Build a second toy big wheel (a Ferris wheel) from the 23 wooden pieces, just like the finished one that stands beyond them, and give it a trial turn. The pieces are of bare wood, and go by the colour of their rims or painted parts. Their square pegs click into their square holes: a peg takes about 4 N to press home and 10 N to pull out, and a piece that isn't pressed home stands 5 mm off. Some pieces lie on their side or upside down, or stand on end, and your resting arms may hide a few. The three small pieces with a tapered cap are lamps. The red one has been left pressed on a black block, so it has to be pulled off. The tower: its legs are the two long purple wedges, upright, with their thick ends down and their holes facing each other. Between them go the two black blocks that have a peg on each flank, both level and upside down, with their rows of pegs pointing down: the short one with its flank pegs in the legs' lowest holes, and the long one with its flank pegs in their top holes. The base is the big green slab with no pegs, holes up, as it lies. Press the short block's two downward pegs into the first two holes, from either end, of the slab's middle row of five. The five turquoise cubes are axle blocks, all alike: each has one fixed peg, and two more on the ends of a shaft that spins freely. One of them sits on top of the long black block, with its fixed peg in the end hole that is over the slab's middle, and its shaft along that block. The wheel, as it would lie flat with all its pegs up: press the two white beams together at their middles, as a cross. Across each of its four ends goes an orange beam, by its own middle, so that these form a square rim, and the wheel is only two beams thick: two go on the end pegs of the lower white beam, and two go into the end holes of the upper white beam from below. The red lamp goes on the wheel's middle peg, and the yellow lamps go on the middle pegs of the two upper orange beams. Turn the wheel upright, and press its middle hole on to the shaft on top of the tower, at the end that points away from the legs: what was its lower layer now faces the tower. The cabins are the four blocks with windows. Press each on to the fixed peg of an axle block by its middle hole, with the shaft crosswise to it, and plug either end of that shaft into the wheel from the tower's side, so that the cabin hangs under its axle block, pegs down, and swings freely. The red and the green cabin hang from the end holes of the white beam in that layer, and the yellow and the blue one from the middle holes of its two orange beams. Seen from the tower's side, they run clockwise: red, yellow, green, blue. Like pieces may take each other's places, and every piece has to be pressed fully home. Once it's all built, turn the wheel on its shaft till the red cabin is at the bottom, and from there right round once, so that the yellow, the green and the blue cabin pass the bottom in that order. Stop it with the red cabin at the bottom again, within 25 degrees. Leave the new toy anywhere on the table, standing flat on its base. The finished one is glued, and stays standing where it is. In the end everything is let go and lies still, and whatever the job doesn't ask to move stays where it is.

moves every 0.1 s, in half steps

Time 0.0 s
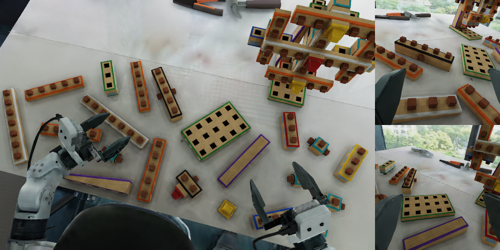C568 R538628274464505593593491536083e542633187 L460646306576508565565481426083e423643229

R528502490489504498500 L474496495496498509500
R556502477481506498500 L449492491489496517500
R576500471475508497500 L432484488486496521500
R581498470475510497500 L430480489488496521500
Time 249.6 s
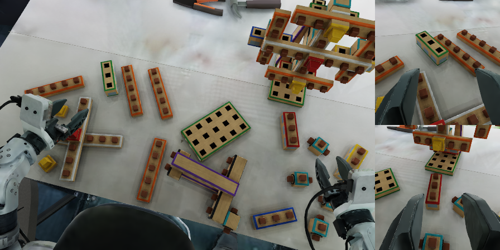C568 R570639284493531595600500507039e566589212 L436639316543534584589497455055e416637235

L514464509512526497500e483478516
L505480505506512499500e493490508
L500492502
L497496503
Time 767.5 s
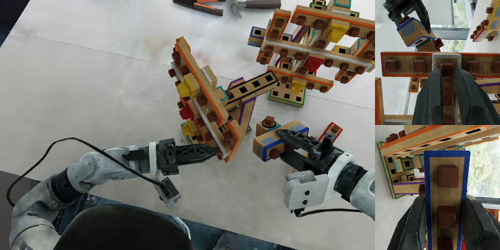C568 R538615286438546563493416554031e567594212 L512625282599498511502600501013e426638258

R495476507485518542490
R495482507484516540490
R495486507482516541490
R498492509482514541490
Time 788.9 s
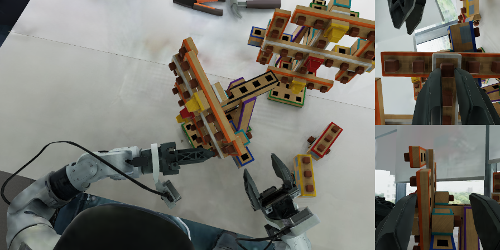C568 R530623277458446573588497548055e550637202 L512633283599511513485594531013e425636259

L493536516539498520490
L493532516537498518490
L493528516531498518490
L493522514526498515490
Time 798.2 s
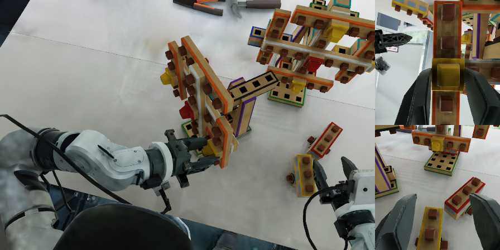C568 R571638283494531595600500507055e565600201 L511624282581549532457513589031e431611277

L500518502519500510490
L500520502521498510490
L500516502516498507490
L498508502509500504490
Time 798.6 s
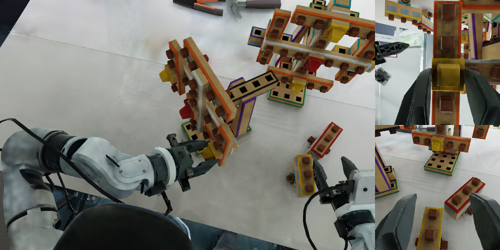C568 R571638283494531595600500507055e565600201 L511626282579549537456502590031e433612278

L498504502
Le504508499
hold
hold
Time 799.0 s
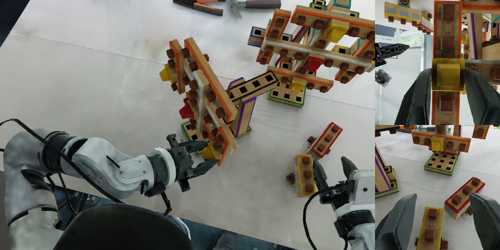C568 R571638283494531595600500507055e565600201 L511627282579549537457501590031e433612278

hold
hold
R507508513497516503500
R513518524491532504500
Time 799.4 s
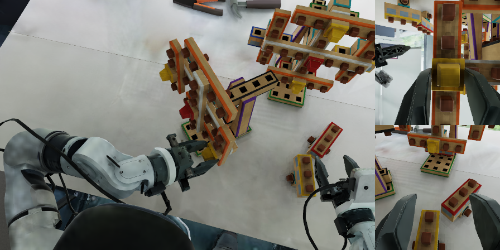C568 R572638285499530595600500501055e565600202 L511627282579550537457500590031e433613278

R516530527485540505500
R516538525481542506500
R519542522481542506500
R518548518479544509500
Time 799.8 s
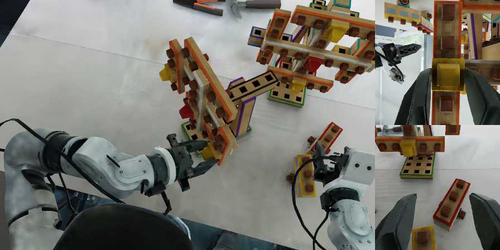C568 R575641292522536591597503475055e567605207 L511627282579549537457501590031e433613278

R518550516477544507500
R516546519479542505500
R518542515478538503500
R519538510480534502500
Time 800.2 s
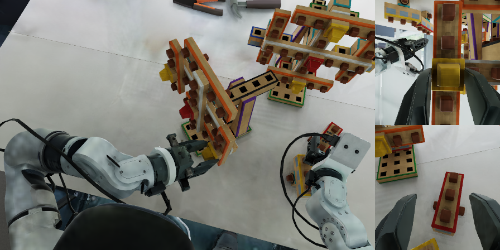C568 R577646297540544581589504454055e567613215 L511627282579549537457501590031e433613278

R516528509484528502500
R511518504490518500500
R511512504491514498500
R510508506494514499500
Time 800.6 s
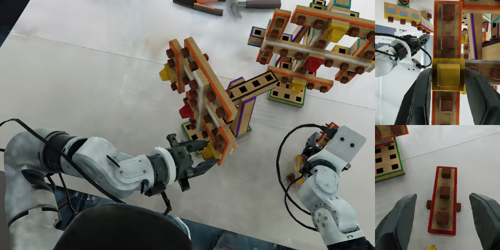C568 R579650298550550570581501441055e566618221 L511627282579549537457501590031e433613278

R507508511494514499500
R508508510494516499500
R508508510494516499500
R508504507496510499500
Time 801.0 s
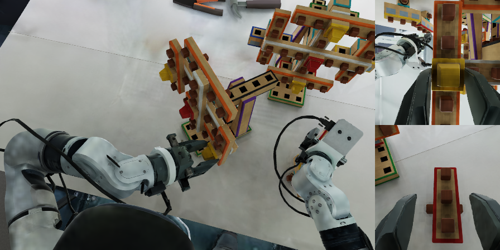C568 R580652301556553564575500434055e564620225 L511627282579549537457501590031e433613278

R505500503
R500496502
R497494505
R497494505
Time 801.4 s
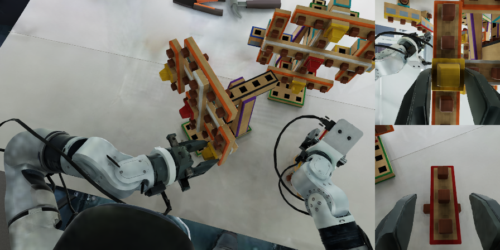C568 R581653300557553562574499433055e564621226 L511627282579549537457501590031e433613278

R497492505
R498494502
R498496502
R498496502
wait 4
R505508505492500508500
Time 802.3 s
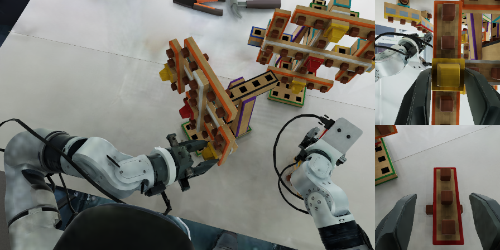C568 R580652301557553563575499433055e564620227 L511627283579549537457500590031e433613278

R512516510481500516500
R516528509473502524500
R515536505469502527500
R515540505471502527500
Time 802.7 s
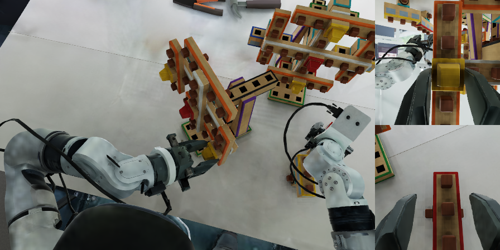C568 R583653304552565556575499433055e564617233 L511627283579549537457500590031e433613278

R511542506476500522500e483504543
R511538504481502516500e482510537
R513528503490502508500
R515516503495502503500
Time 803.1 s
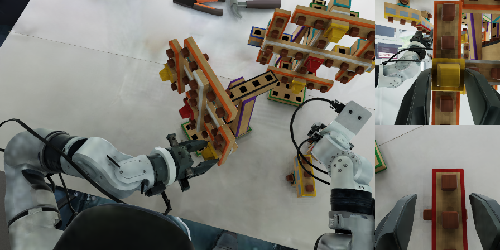C568 R585659305544576548574499433055e561618240 L511627283579549537457500590031e433613278

R509518504
R506518507
R506518507
R504514507
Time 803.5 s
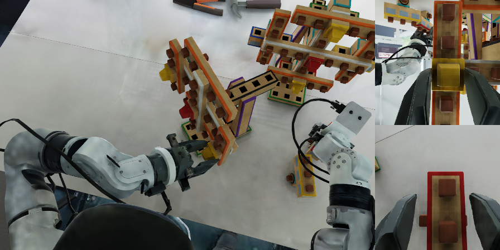C568 R586662306544577547575498433055e560618241 L511627283579549537457500590031e433613278

R501508506
R499504504
R499502504500500502460
R497502505500500502460
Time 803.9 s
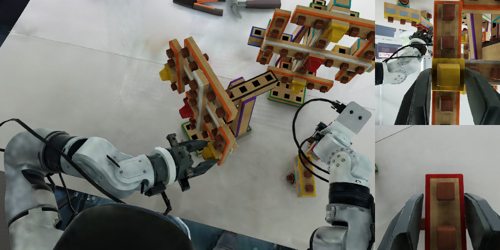C568 R587662306544577547574498433036e560618242 L511627283579549537457500590031e433613278

R497502503500500502460
R494502501500498500469
R495502503500498500469
R495502503500498502469
